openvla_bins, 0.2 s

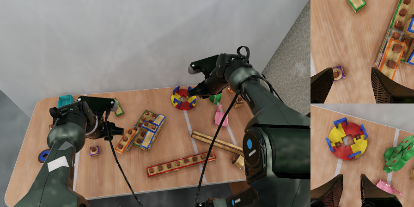R 180 -37 660, -7 27 96, 94 -31 15, 22. L -176 97 596, 1 32 95, 99 9 -4, 52. Camera 657, 0 -60 -80

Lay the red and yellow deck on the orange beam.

106 129 152 119 108 100 53 90 128 112 138 97 90 147
